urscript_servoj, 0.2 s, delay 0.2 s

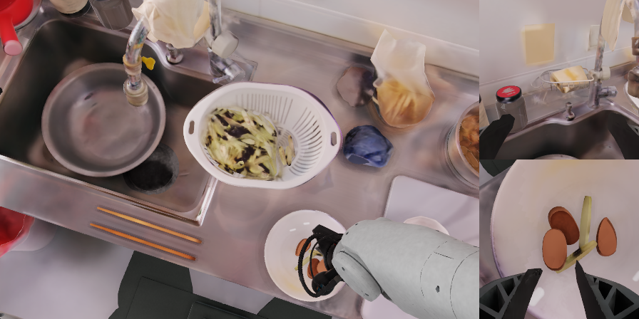R joints -135 72 98 -129 21 3 18, 272 -185 65, 3 3 -100, 52 85 4, 34. L joints 108 -47 -148 -86 -25 23 -81, 365 499 281, 83 -49 -26, -51 -86 -1, 82. Camera 173 -25 937, 27 9 -96, 31 -95 0
servoj([-2.3539, 1.2491, 1.7069, -2.2597, 0.3668, 0.0461, 0.3055]) # right
rq_move(150) # right
servoj([1.8823, -0.8178, -2.5798, -1.5051, -0.4278, 0.4057, -1.4187]) # left
rq_move(0) # left

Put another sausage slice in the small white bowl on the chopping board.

servoj([-2.4401, 1.2309, 1.6840, -2.2543, 0.3015, 0.0983, 0.2232]) # right
rq_move(148) # right
